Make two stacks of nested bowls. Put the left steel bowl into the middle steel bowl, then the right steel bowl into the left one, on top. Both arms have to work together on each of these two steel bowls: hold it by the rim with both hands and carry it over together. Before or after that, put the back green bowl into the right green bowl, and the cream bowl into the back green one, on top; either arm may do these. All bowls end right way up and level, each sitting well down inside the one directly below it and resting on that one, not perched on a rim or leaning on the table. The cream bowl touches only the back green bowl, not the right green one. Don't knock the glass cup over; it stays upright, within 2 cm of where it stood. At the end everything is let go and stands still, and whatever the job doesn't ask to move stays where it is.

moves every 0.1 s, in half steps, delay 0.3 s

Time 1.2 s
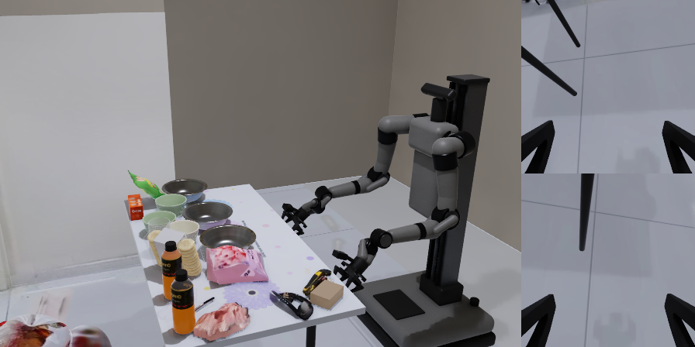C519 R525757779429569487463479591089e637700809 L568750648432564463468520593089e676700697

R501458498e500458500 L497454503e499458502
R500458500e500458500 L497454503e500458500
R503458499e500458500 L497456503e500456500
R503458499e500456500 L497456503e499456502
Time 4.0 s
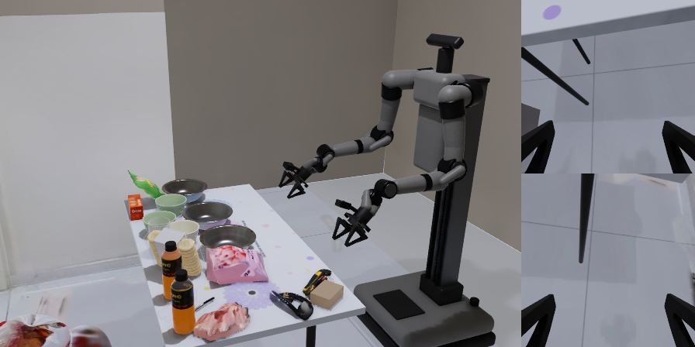C519 R525708779429569487463479591089e637650809 L568701648432564463468520593089e676650697

R501458498e500456500 L497454503e499456502
R500458500e500458500 L497454503e500456500
R503458499e500458500 L497454503e500456500
R501458498e502458501 L497454501e500456500
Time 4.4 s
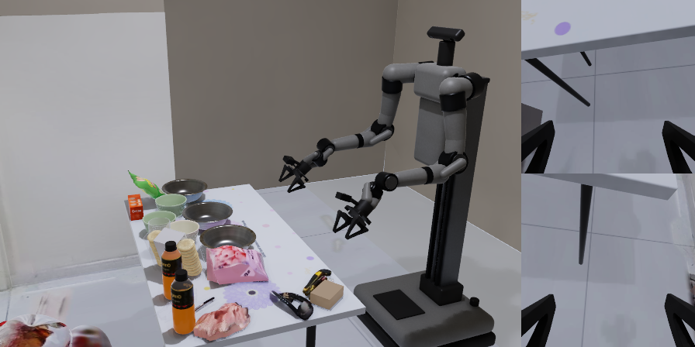C519 R525701779429569487463479591089e637644809 L568694648432564463468520593089e676644697

R503460499e500456500 L497454501e499456502
R503468499e502466501 L497464501e499464502
R503480499e500480500 L497476503e500478500
R502492501e500490500 L499490502e499490502
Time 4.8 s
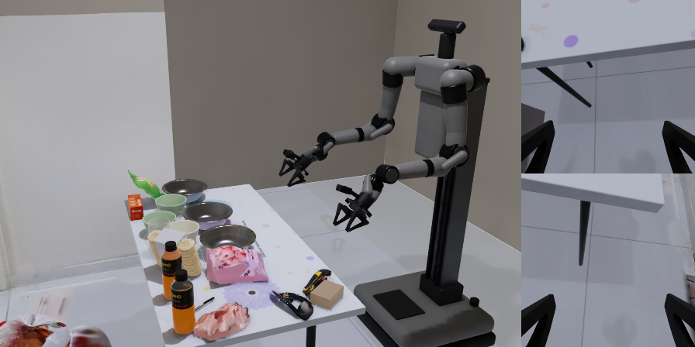C519 R525694779429569487463479591089e637637809 L568687648432564463468520593089e676637697

Re501492498 L499494502e499492502
Re501494498 L499496502e497494501
Re501494498 Le497494501
hold
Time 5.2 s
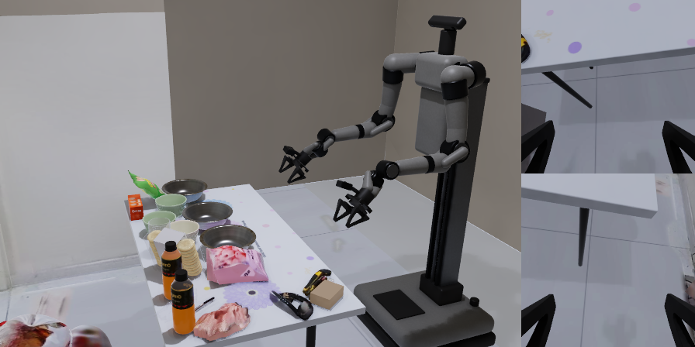C519 R525691779429569487463479591089e637634810 L568684648432564463468520593089e676634697

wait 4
R498488482495504496494 L488490517506502500495
R495476466488508491494 L476482532513504500495
R489458436479514486484 L458466553521508501485
R478438420475518487488 L439450569526510503487
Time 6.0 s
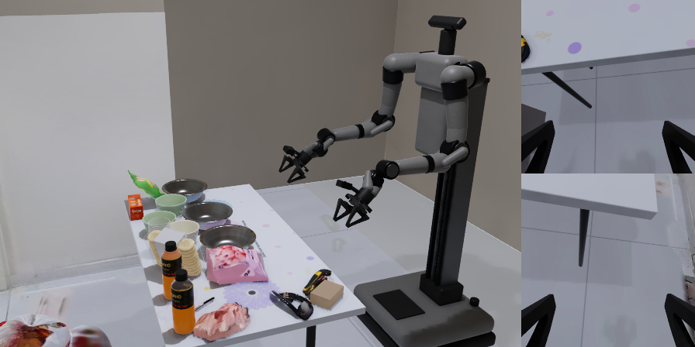C519 R526691779429570487463480591088e636634809 L568684648432564464468519593088e676634697

R476428406471520485481 L430442577530510505481
R483434405471520481487e470476389 L431444579531510503488
R485438407471522479480e471466379 L433448578531510503481
R488444398470520478487 L433448580533512503487
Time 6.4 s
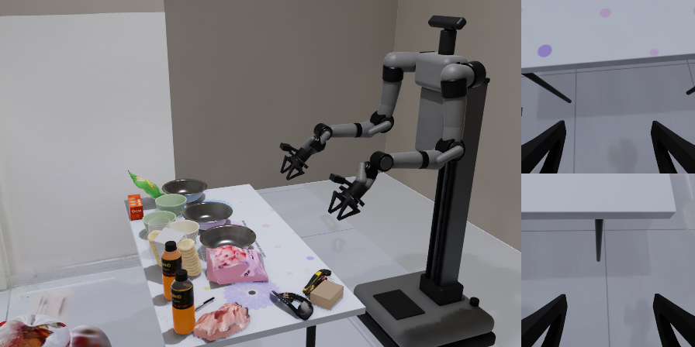C519 R525684768436575485472496596067e633632799 L561680658432570476472505596067e671632698

R489444400471518481482 L439454576531510503482
R488442409473518482489 L442454573529510502489
R493454425478514486488e480436414 L452460557523508502488
R496462435483508489495e485442429 L463468544518506502495
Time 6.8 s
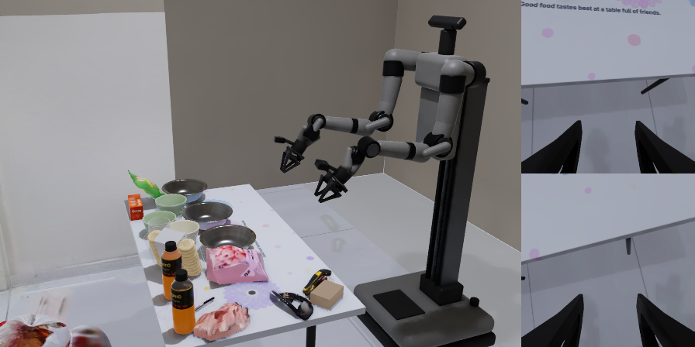C519 R522673751444580479489517598040e627626779 L549670674431572496478484596041e660628700

R500480458489502494500 L481482523510502502500
R502494477 L492494510
R502502494 L497498503
R503506497
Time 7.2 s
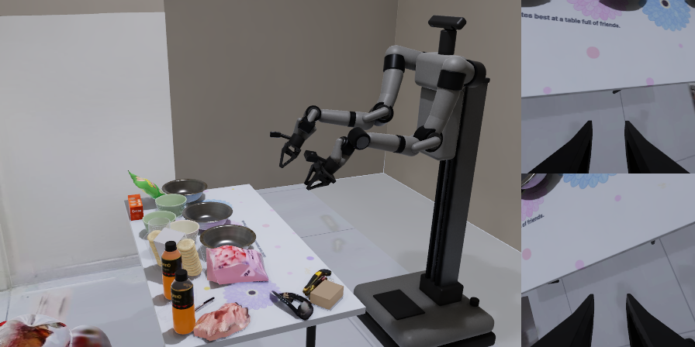C519 R520665739449582473500531595026e623616765 L541664684430571509483471594026e653624702

R503502499 L497498501
R503502499 L497496501
L497496501
L497496501
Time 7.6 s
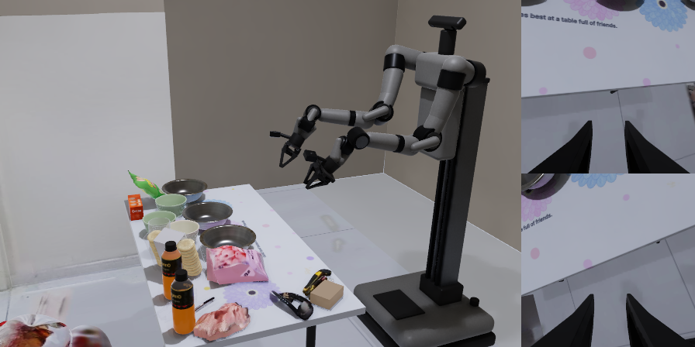C519 R520665738449582472500532595026e622615764 L541664684430571510483470594026e652624702

hold
hold
B504498501
B509496503
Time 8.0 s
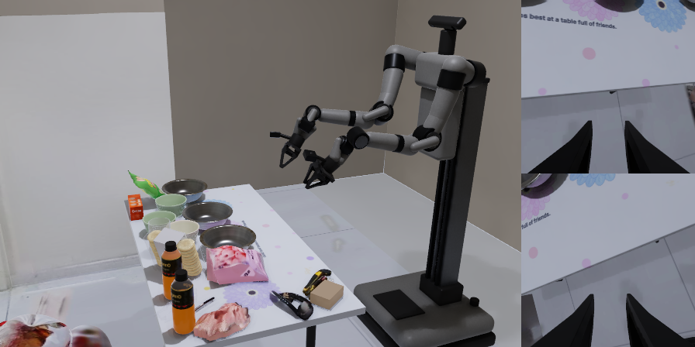C519 R520665738450582473500532595026e622615764 L540664684430571510483469594026e651624703

B513494504
B516492505
B517492505
B517492505
B517492506
B517492506
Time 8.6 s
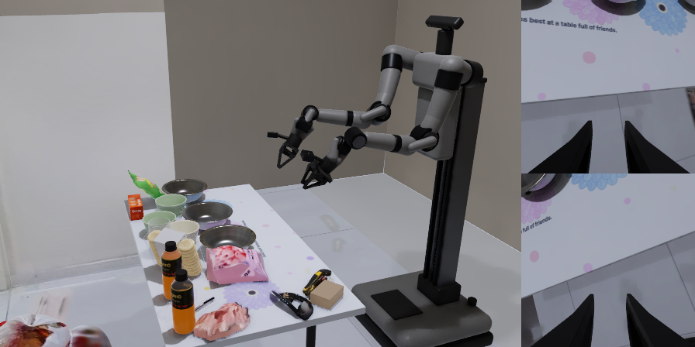C519 R517665737450582472499532595026e619615763 L537664684430571510482469593026e649624702

B517492506
B517492506
B517492506
B517491505
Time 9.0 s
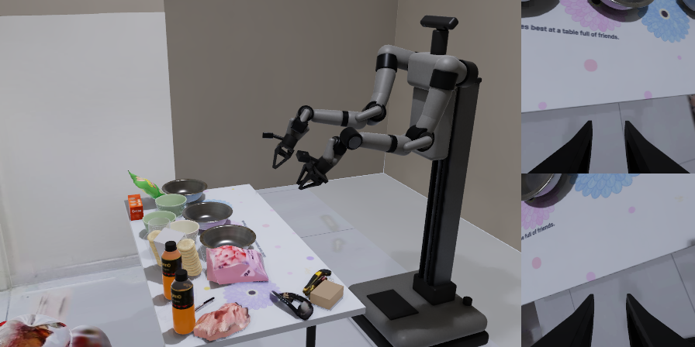C519 R513665735450582472498532595026e614615763 L533664682430571509481469593026e645624702

B518491505
B518491506
B518492506
B517492506
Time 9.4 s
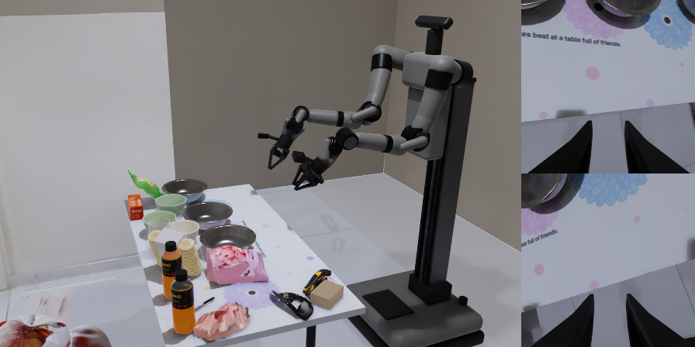C519 R509665734451582471497532595026e610615762 L530664681430571508480469593026e641624702

B517492506
B517492505
B517492505
B517491506
